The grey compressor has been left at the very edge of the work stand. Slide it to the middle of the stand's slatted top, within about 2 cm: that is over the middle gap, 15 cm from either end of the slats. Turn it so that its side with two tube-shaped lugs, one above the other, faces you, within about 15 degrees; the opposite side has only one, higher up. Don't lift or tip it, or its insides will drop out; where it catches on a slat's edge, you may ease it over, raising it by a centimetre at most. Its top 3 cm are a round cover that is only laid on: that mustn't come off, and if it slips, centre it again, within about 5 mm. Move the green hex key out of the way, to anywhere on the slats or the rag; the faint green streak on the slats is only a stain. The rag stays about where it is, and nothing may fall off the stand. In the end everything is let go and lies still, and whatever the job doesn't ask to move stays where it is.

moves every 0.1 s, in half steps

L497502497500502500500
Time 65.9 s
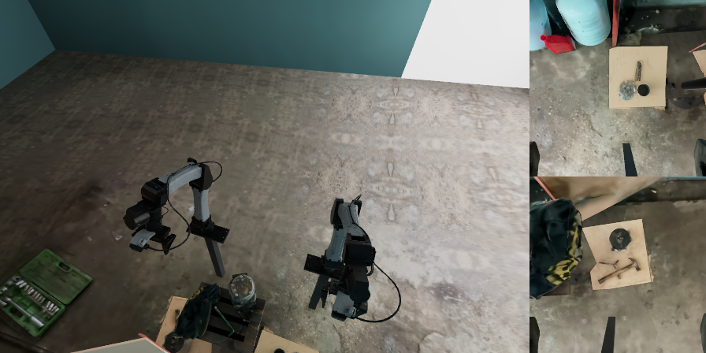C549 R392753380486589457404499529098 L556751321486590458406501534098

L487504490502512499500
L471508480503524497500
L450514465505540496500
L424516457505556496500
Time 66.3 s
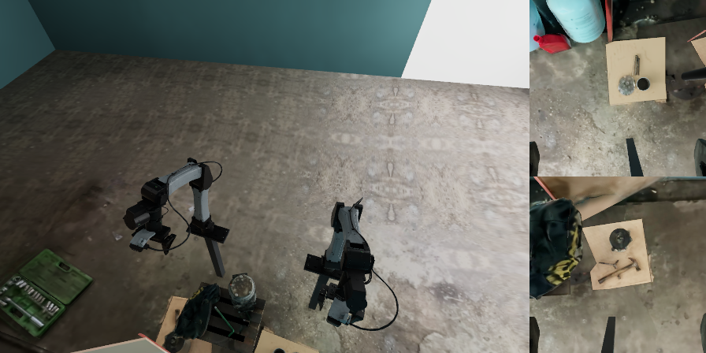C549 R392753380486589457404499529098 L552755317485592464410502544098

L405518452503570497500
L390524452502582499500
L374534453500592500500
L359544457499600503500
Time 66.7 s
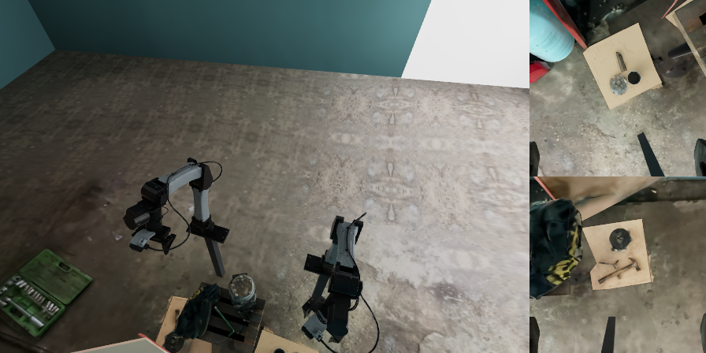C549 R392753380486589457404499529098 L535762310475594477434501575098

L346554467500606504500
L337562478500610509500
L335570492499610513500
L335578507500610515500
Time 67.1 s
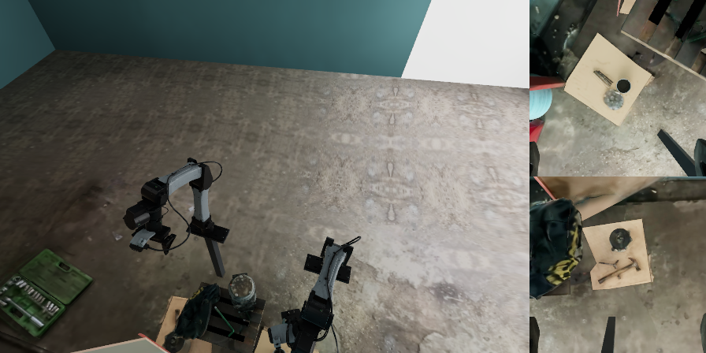C549 R392753380486589457404499529098 L514774306468595494475498597098

L338584523500608520500
L343586536502604523500
L353586549502598525500
L367582554503592527500
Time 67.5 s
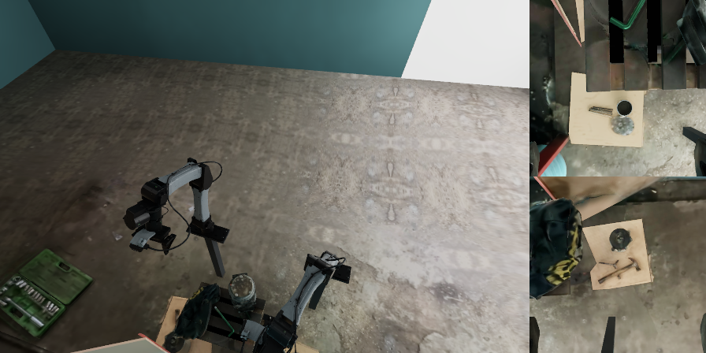C549 R392753380486589457404499529098 L487792310465592517533496594098

L382576560505582526500
L400568561506572524500
L420556557508560523500
L438540549507548521500
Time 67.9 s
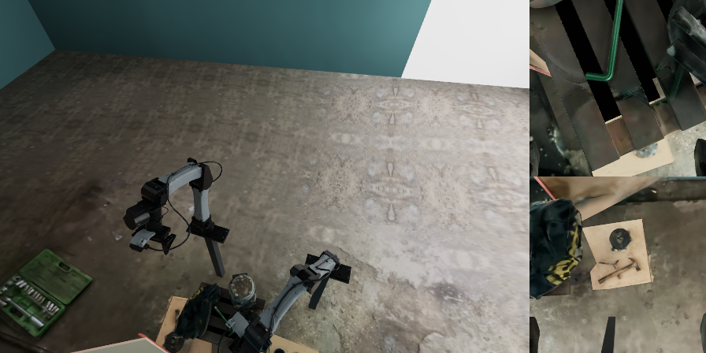C549 R392753380486589457404499529098 L473805318466589530564498577098

L460522537507532516500
L476506526507520512500
L484496518507510510500
L489494514508506508500
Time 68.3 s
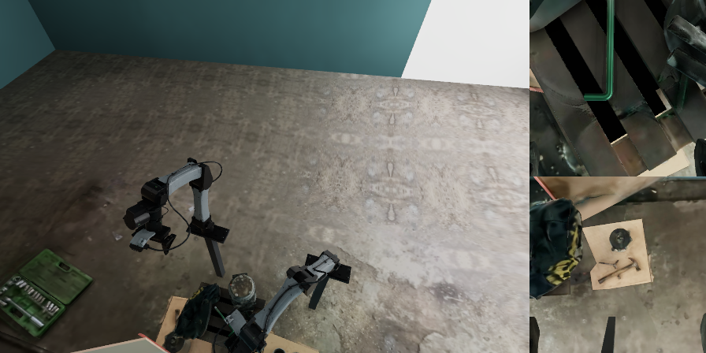C549 R392753380486589457404499529098 L470807320465588533571502571098

L491496515509504505500
L492498517508504503500
L492498517508504503500
L492498517508504503500
L494498516508504503500
L492498517510504502500
L492498517510502502500
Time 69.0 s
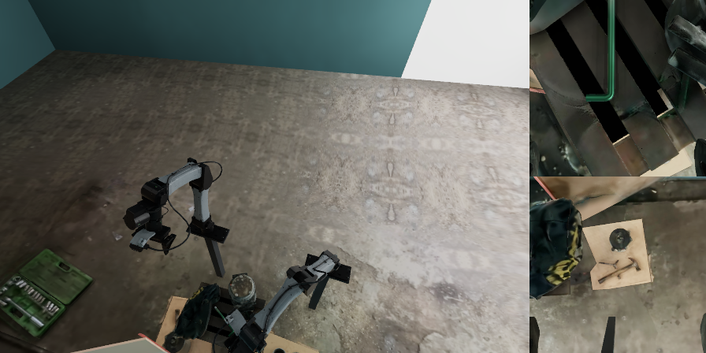C549 R392753380486589457404499529098 L469807320464588533571503570098

L494498516510502502500
L495500519512502501500
L495500519512502501500
L495500519512502501500
R529512501500496500500 L487508525512502501460
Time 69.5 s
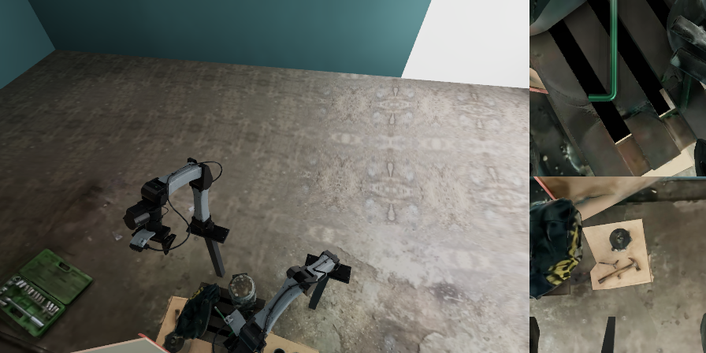C549 R392753380486589457404499529098 L469807320464588532571503570098

R555524500502490499500 L478518529512502501460
R562526501502490499500 L477522528509502500460
R568522501498490501500 L475530528509502500472
R567524499497492503500 L475536527509500500482
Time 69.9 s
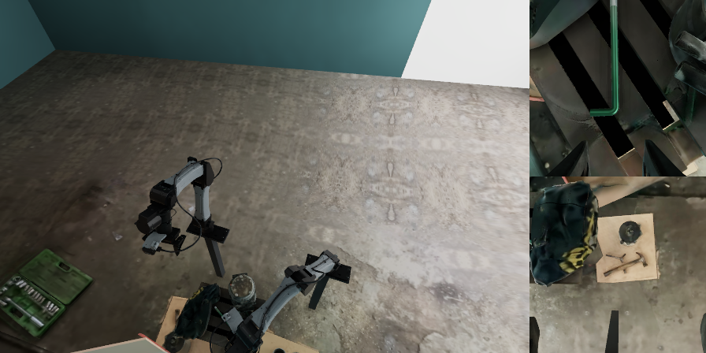C549 R403759380491591459402499521098 L466809322464587534573504568033

R572528499499492503500 L476542526510498498500
R572528499499492503500 L477546528510498498500
R570528495498494501500 L477548528508498499500
R568530496498496501500 L479546527508498499500
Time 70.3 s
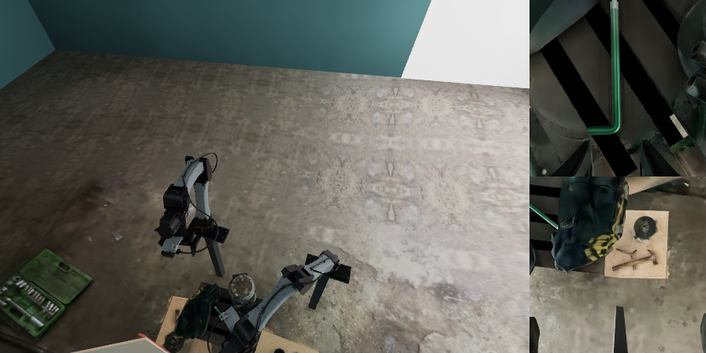C549 R415764381495591460401499512098 L463813325464587534573503568031

R570530495496496502500 L478546525508498499500
R570532495496496502500 L477544523506498499500
R567530494496496502500 L480548524508498499500
R567530493496496502500 L481550526508498499500
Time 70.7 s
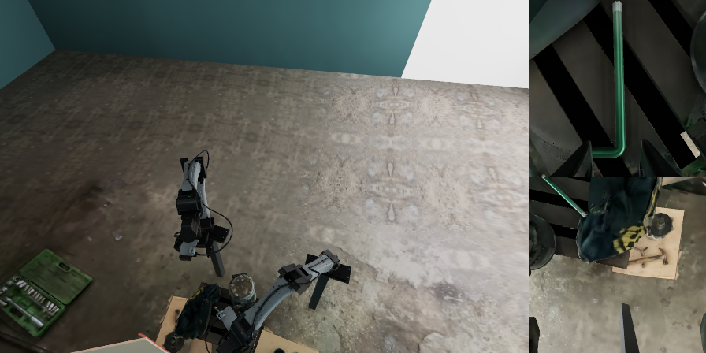C549 R429771381498592461400499502098 L460819327464587534573504568031

R568530492496496502500 L481550526508498499500
R568532492496496502500 L483550527508498499500
R570536491498496501500 L484546524508498499500
R571540488498496501500 L486542524508498499500
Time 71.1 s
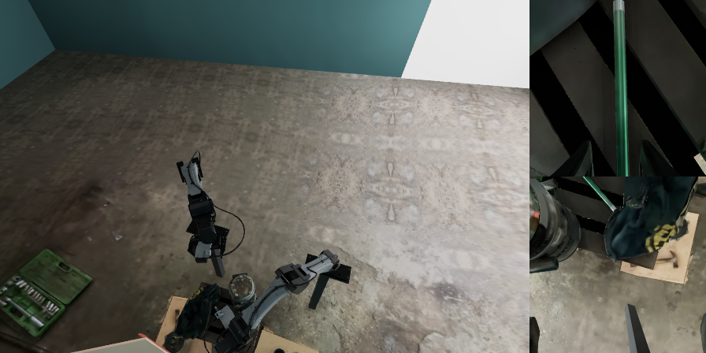C549 R442776382501592462400499494098 L457825329464587534573504568031

R571540488498496501500 L489540520508498499500
R571540488498496501500 L492536521508498499500
R572540486498496501500 L494532520508498499500
R571542486498494501500 L496528521507500497500
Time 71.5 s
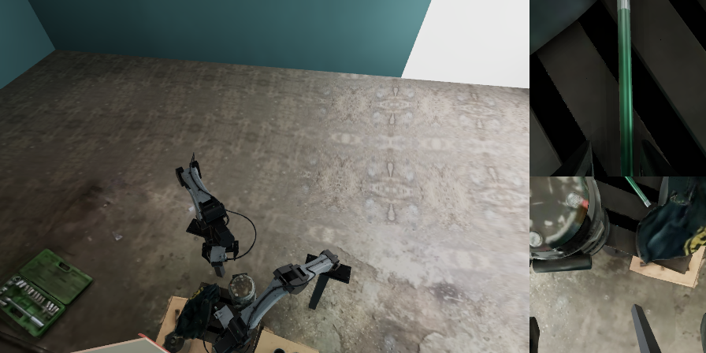C549 R454783381504593464401499487098 L456827330463586534572504569031

R571546486498494501500 L498530521507500497500
R570548485497492499500 L499532522507500495500
R557538486496496500500 L501532522508500494500
R541534484496496500500 L504532520508500494500
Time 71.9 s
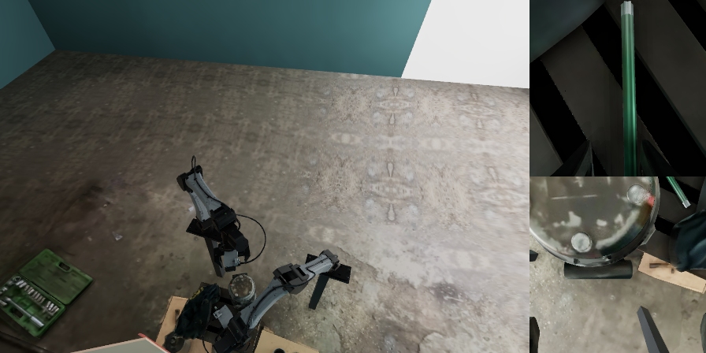C549 R464790381506594465402499482098 L455827330462586534572505569031

R530532484 L504532520508500492500
R518524486 L506532519508500492469
R511516491 L506532519508500492469
R504508494 L505532517506500493490
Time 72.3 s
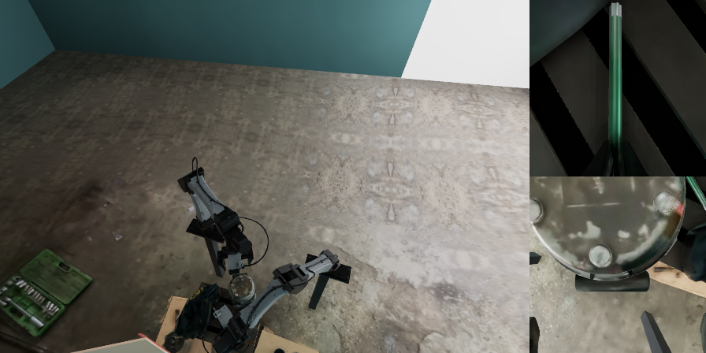C549 R467793379507593464402500481098 L455827330462586535572505569008

R501504497 L507532516506500493494
R499506498 L507532516506500493494
R500506500 L510532518508500492494
R498506501 L512506517508500492494
R498506501 L515482515508500492494
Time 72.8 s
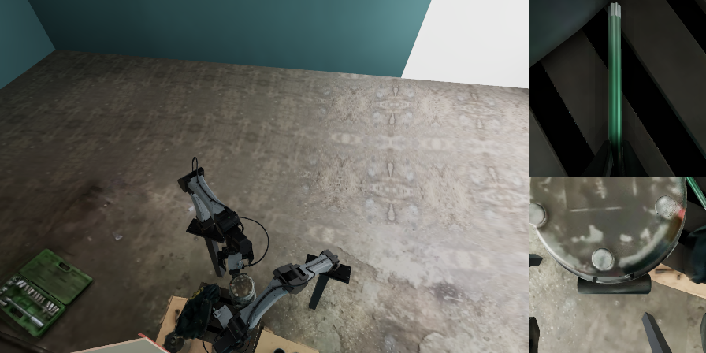C549 R468793378508593464402501481098 L455827330461586535572505569008

R498506501 L513480514506500493494
R498506501 L519464509506488493494
R498506501 L521452502505480496494
R498506501 L524442500503474497494
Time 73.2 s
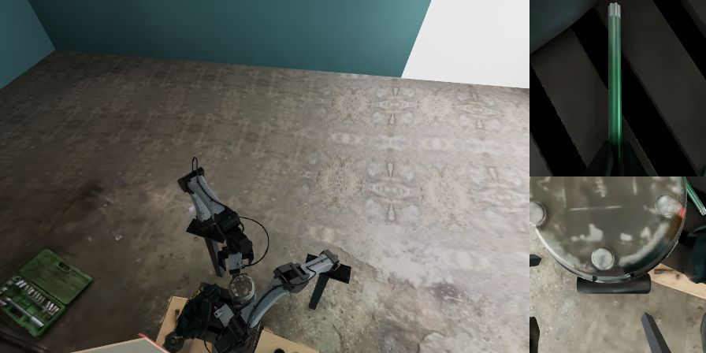C549 R468793379507593463402500481098 L457826332464586536570499572008

R497504499 L518438496500474500494
L512440488497474503494
L509448481495476504494
L511456480495476504494
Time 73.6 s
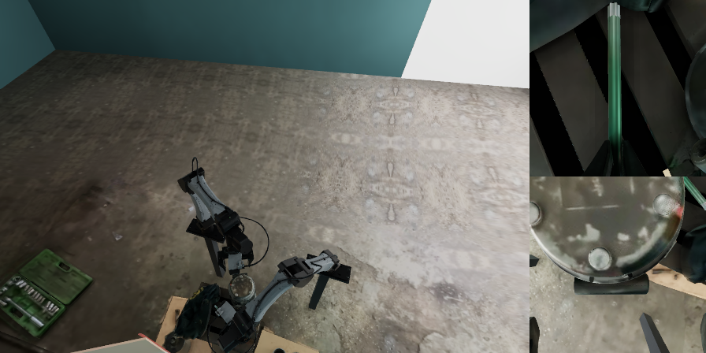C549 R467793378506593463402499481098 L459822333461586533562498578008

L512460477497478503494
L513460479497478503494
L510458478495478504494
L508460483495482504494
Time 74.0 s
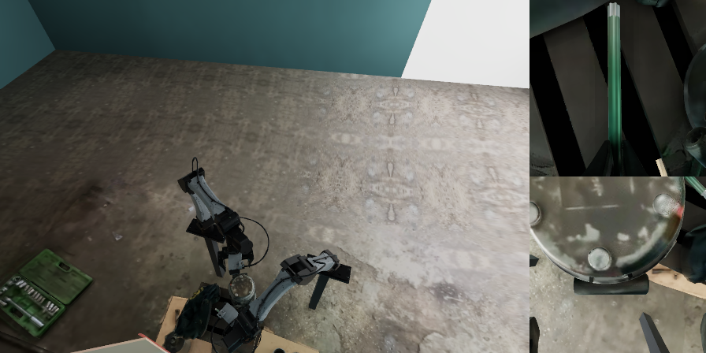C549 R467793378506593463402499481098 L462820332460586530555497583008

L504462485493488505494
L501466487494492507494
L501470488495494504494
L501470488495494504494
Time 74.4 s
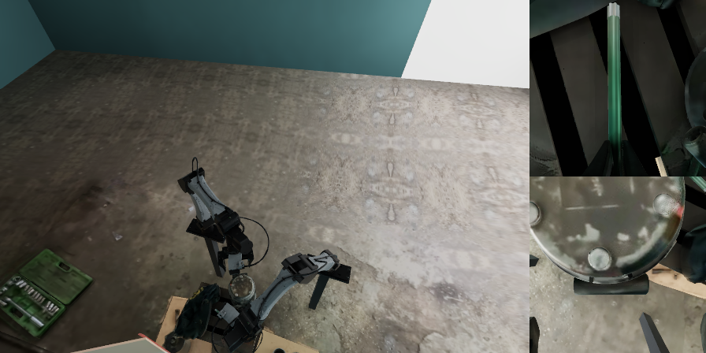C549 R467793378506593463402499481098 L462820331459586528553498585008

L501470488495494504494
L501470488495496504494
L501470488495496504494
L502468490495496504494
L502470490495496504494
L502470490495496504494
L502468490495496504494
L502470490496496506494
L502470490496496506494
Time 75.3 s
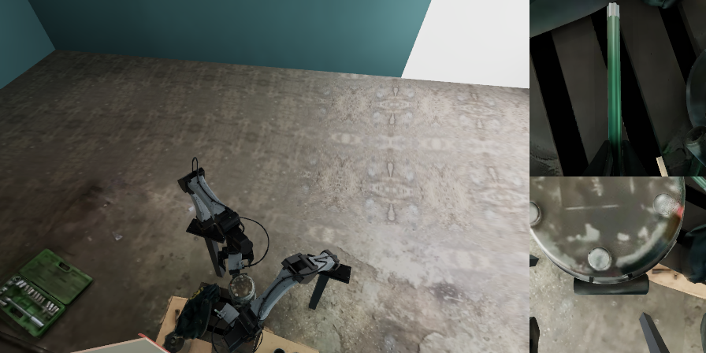C549 R467794378506593463402499481098 L462820331459587528553498585008

R505520498 L510468483495482504494
R509542496 L517468475495466504494
R513564490 L522468466495452504494
R514574483 L521468458494444507494
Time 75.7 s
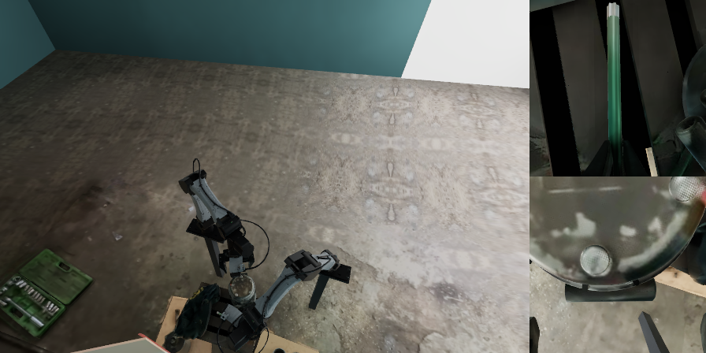C549 R468799379505593465402498481098 L465821331458587525543496590008

R516558476 L514474452492440508494
R515542474496500495500 L511482451491438508494
R512522477493500494500 L506490454491438508494
R509512481493500494500 L502494455491438508494
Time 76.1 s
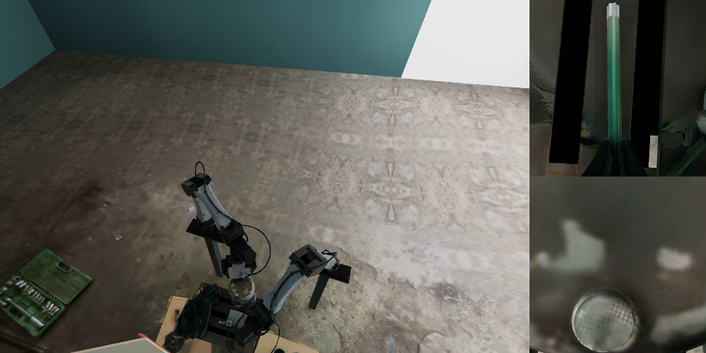C549 R470808376505593464402498481098 L470824328454588511514496599008

R504506489 L496496456489436509494
R501504493 L493496459487436510494
R500502496 L488492462487440510494
R498504496 L489494470488444507494
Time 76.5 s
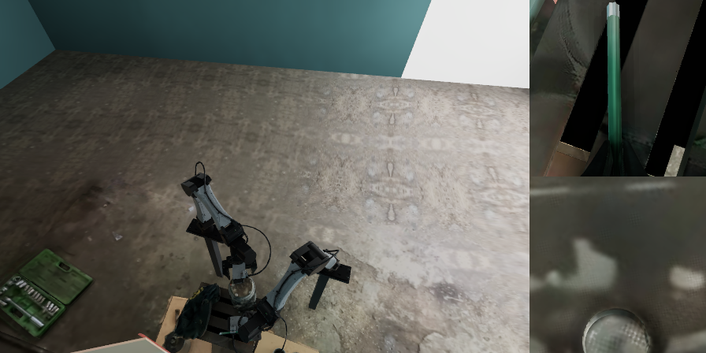C549 R470809375506593463402499481098 L471827324453588495486498599008

R497504499 L490504476492460506494
R496504500 L496516482493474503494
R496502500 L502520486494484501494
R496502500 L503526492496490500494
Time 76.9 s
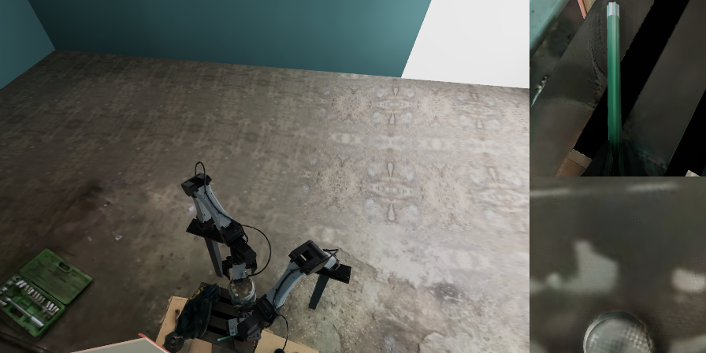C549 R471809375506593463402499481098 L469827322451586487475501597008

R496502500 L505524496497492499494
R496502500 L506522499
R495502498 L508524503500496496521
R496502500 L509524505502496495521
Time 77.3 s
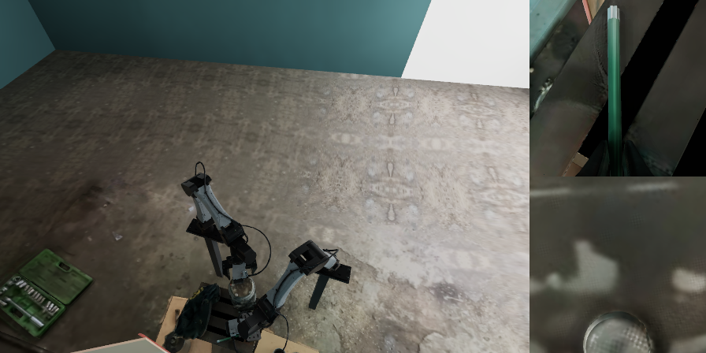C549 R470809375506593463402499481098 L469828321451586485474502597019

R497502499 L508522503502496495516
R497502499 L505516502
L505516502
L505516502
L515486504499498503500
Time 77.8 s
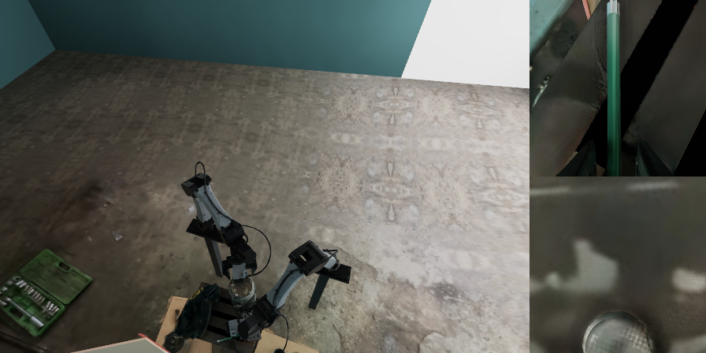C549 R470809375506593463402499481098 L469828321451586485473501596027

L522458506498498510500
L523454507498500510500
L531430510496500515500
L532410508493502525500
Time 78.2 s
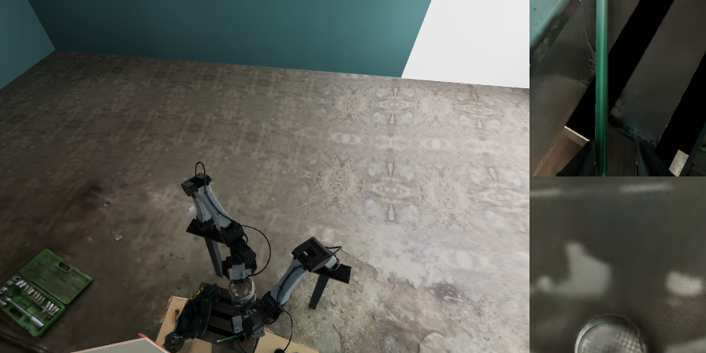C549 R470809375506593463402499481098 L474826325450586486473500596027

L538400507492502527500
L536396508489502533540
L538400516487504534540
L539414524489506533540
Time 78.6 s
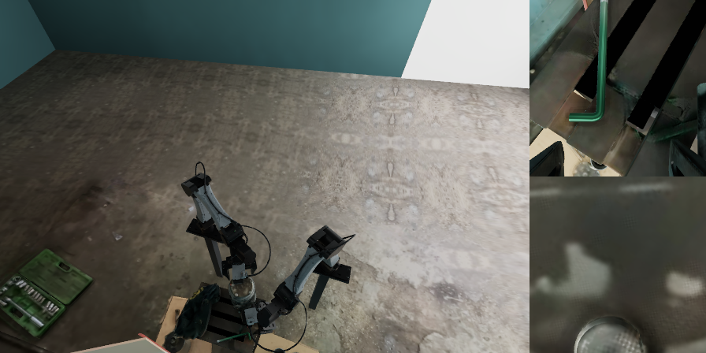C549 R470809375506593463402499481098 L483816329442580484471499596072

L540422531489506533527
L538426538487506534517
L536434541487506534500
L531440550485506535500
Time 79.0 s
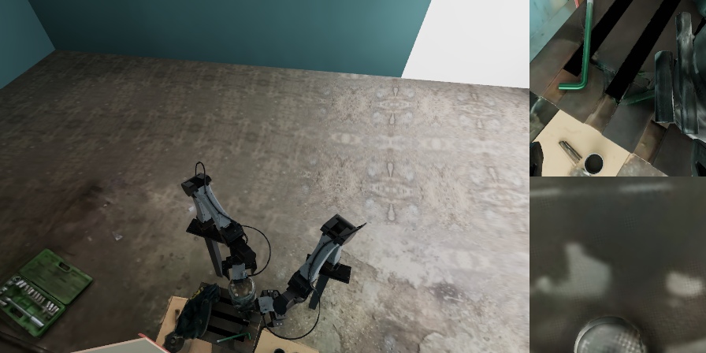C549 R470809375506593463402499481098 L492810337433573482473498596093

L524446550485506535500
L521454552487504534500
L507454532489504529500
L499458527490502526500
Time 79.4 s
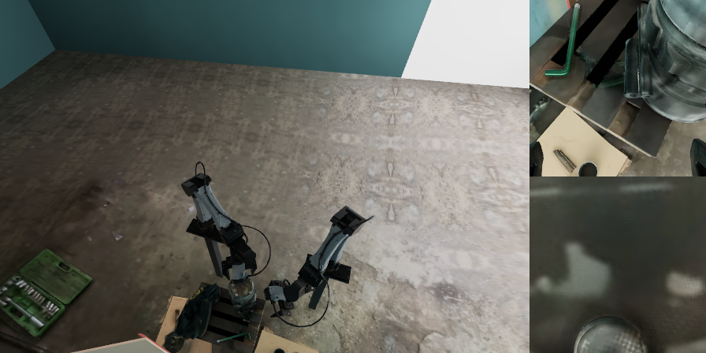C549 R470809375506593463402499481098 L499808344427566481473498596093

L492462527489504525500
L495470533491504524500
L494470527492502521500
L492468517491500519500
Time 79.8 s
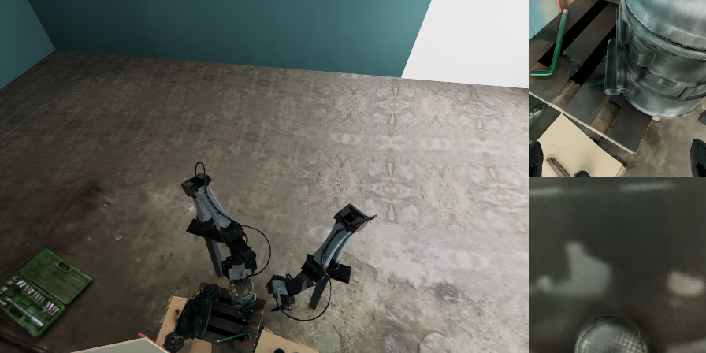C549 R470809375506593463402499481098 L500808351423561481474498597093

L491466508490500517500
L492470506490500517500
L493472505489498516500
L495474509489498516500
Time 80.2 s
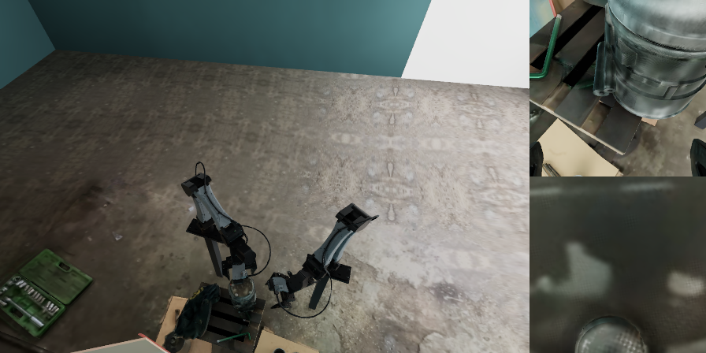C549 R470809375506593463402499481098 L500808353421558481475497597093

L495472509489498516500
L494472501491498515500
L491472495490498513500
L492472491492498512500
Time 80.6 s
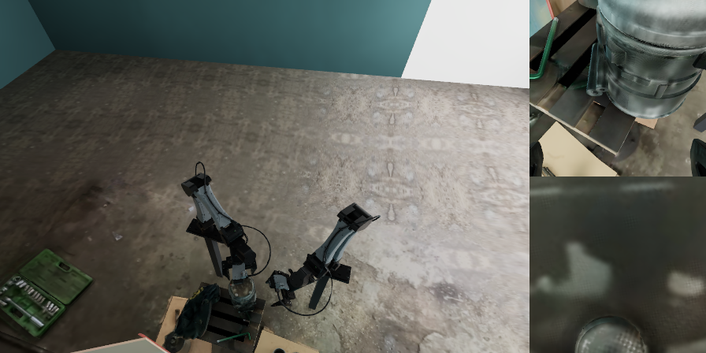C549 R470809375506593463402499481098 L500807355420556481475497597093

L492474492491498510500
L493476494491498510500
L493476494491498510500
L493476494491500510500
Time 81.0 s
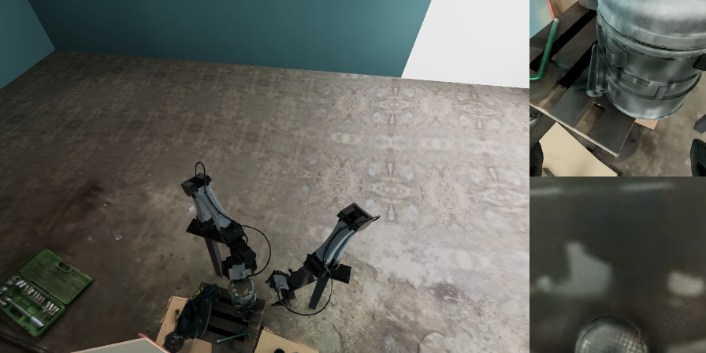C549 R470809375506593463402499481098 L500807355420556481475497597093

L494474492491500510500
L494474492491500510500
L494474492491500510500
L493474494491500510500
L493474494491500510500
L493478494492500508500
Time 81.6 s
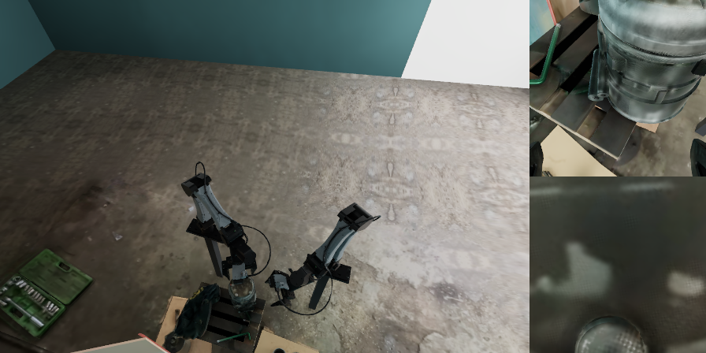C549 R470809375506593463402499481098 L499806355419555480475498597093

L496482495494500507500
L496484495494500507500
L496484495494500507500
L496484495493500505500
L498486495495500504500
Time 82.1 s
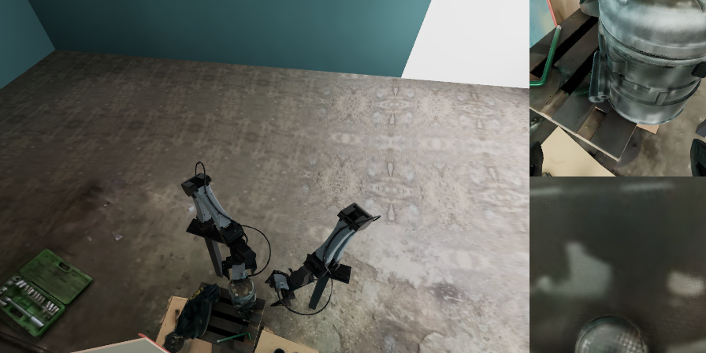C549 R470809375506593463402499481098 L499806355419554480475498597093

L498486495495500504500
L498486495495500504500
L497486497495500504500
L497486497495500504500
L496486495495500504500
L498486495495500504500
R500500500500500500460 L498486495495500504500
R500500500500500500460 L496486495495500504500
R500500500500500500460 L497486497495500504500
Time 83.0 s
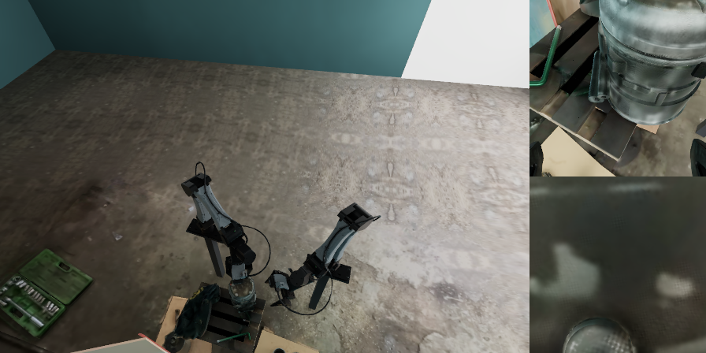C549 R470809375505593463402498481064 L499806355419554480475498597094

R503500501502500499460 L497486497495500504500
R503500501502500499460 L498486495495500504500
R503500501502500499460 L498486495495500504500
R504494494498486496490 L498486495495500504500
R506490489497472493490 L497486497495500504500
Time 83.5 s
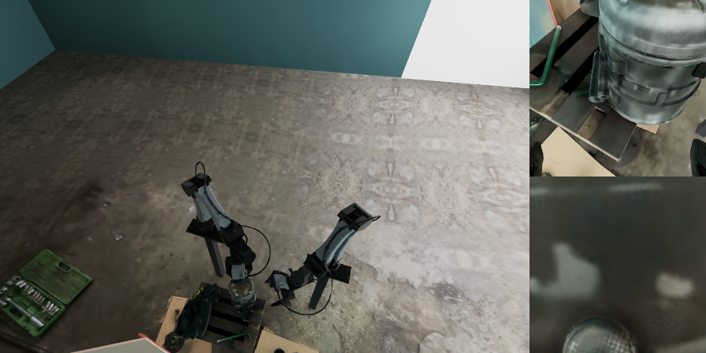C549 R469809375506593463402498480064 L499806355419554480475498597094

R497486477493462494490 L497486497495500504500
R491484469489456494490 L497486497495500504500
R483482457487454495490 L498486495495500504500
R476482445483454496490 L498488495495500504500
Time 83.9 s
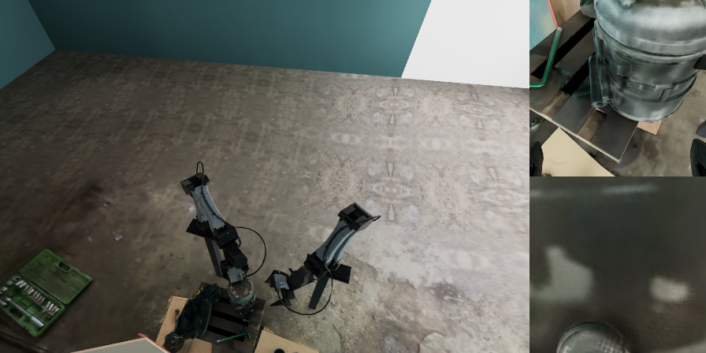C549 R465809373513593466407500463064 L499806355418554479475499597094

R469480439482454499490 L498490496
R463480435481454502490 L497490497
R459480431482454504490 L497490497
R458480429481452506490 L497490497
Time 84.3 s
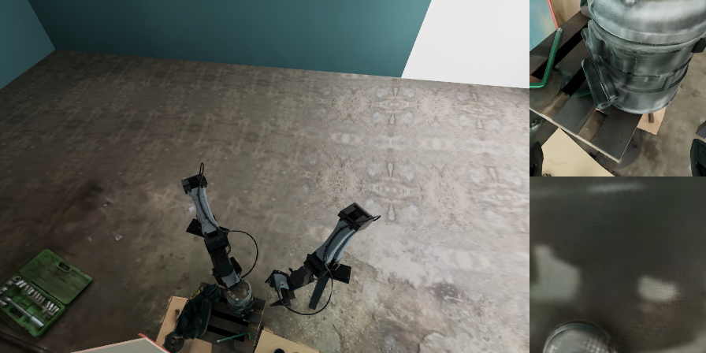C549 R460809369523593471418502442064 L499806355418554479475499597094

R458480425479450507490 L497490497
R459480422479450507490 L497490497
R465480419476446506490 L498490496
R467480416476444504490 L498490496
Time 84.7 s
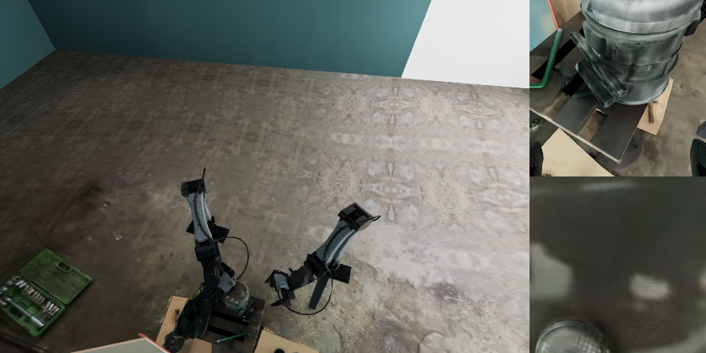C549 R454809363531592478435503424064 L499805355418553479475499597094

R474480415476442504490 L498492496
R478480416473442503490 L498494496
R480482415473440503490 L498494496
R481482417473440503490 L497494497
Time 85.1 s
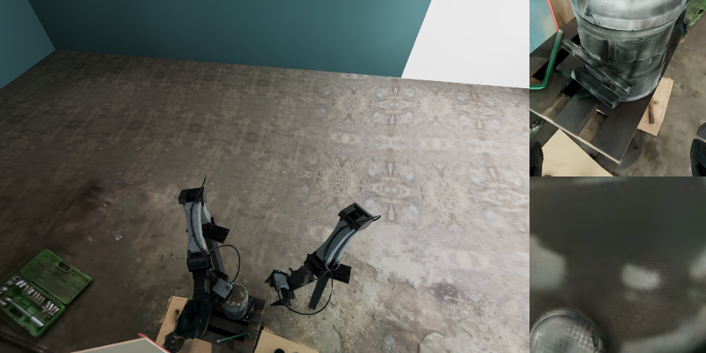C549 R451809358537592485454504411064 L499805355418553479475499597094

R480482415472440506490 L497494499
R478484416473440508490 L497494499
R474486415471440508490 L498494496
R470486413472440510490 L498494496
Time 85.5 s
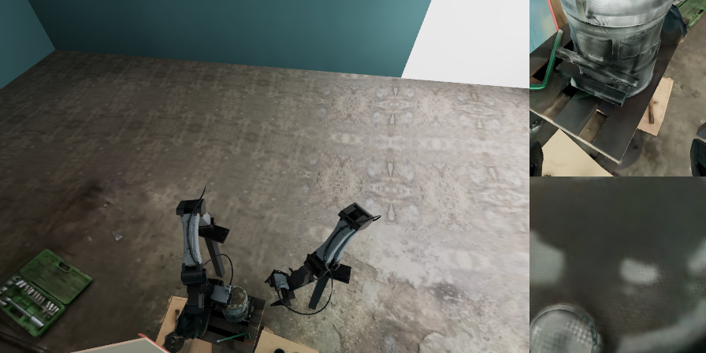C549 R449809350541591497482504402064 L499805355418553479475499597094

R468488413472442510490 L498494496
R467490416472446510490 L497494497
R469490429472460510490 L498494496
R469490435474458509490 L498494496
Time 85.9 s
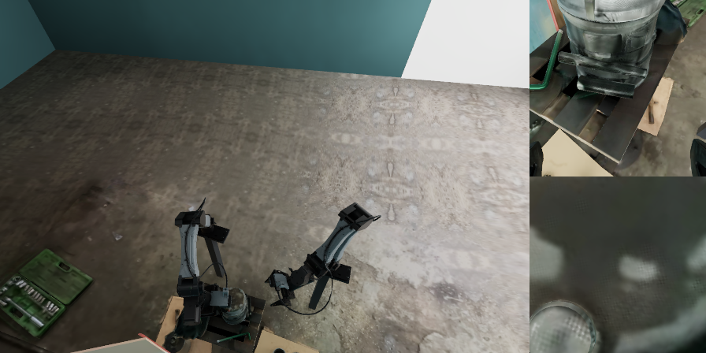C549 R447809345541591505505504400064 L499805355418553479475499597094

R468492433474456509490 L498494496
R471494439478454510490 L497494499
R473494449480458509490 L497494499
R477494462482472504490 L497494499
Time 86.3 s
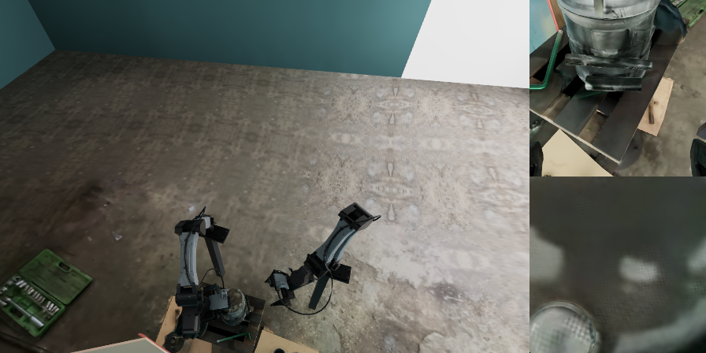C549 R446809342539591512520504402064 L499805355418553479475499597094

R482496473486484498490 L498494496
R486496482489492494490 L498494496
R485498487492494491490 L498494496
R489498490493494490490 L497494499
R488498488493494490531 L497494499
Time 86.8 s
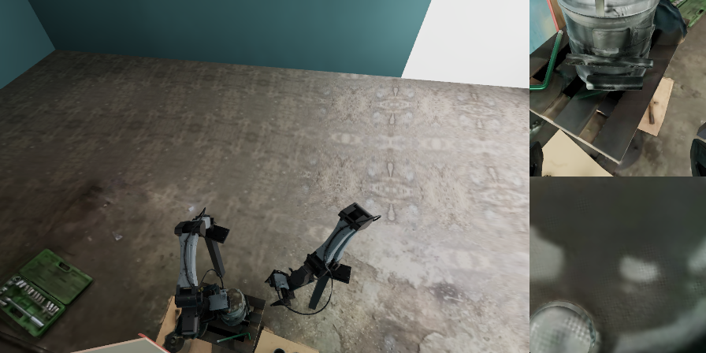C549 R446809341539591513522504403064 L499805355418553479475499597094

R489498490494494492531 L497494499
R489498490494494492526 L497496499
R502496504501496493500 L497496499
R508496509504496494500 L499496498
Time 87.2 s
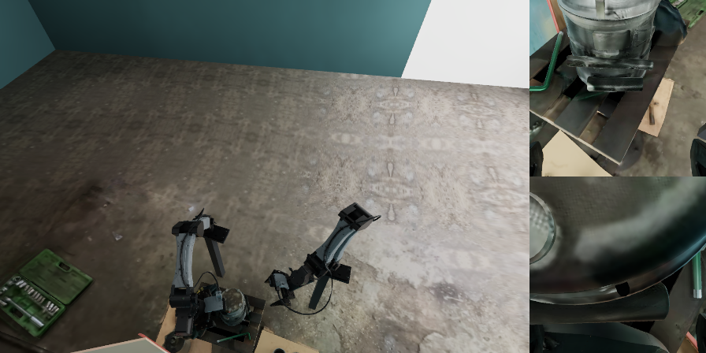C549 R442810338540591507523497403093 L499805354418553479475499597094

R514496511506496493500 L499496498
R513496514507498495500
R513496514508498494500
R513496514508498494500
R513496514508498494500
R513496514508498494500
R513496514508498494500
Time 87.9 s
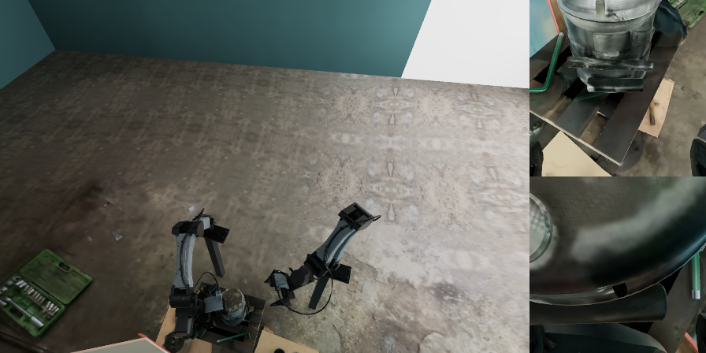C549 R442810338541591507524497403093 L499805354418552479475500597094

R513496514507498495500
R509494511505498496500
R508494509
R508496508
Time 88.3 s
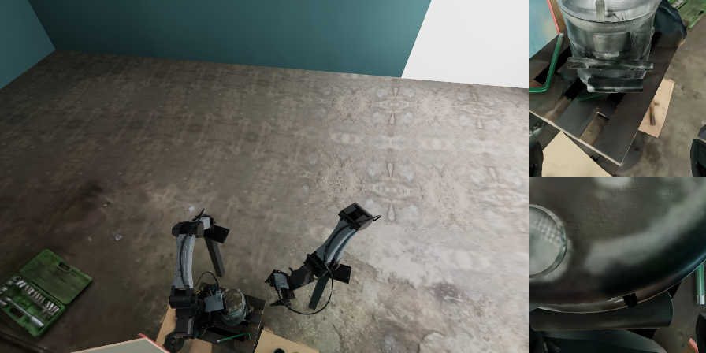C549 R443810338542590509524498403093 L499804354417552479475500597094

R507496506
R505496507
R505496507
R505496507
R505496507
R505496507
R505496507
R505496507
R504496505
R504496505
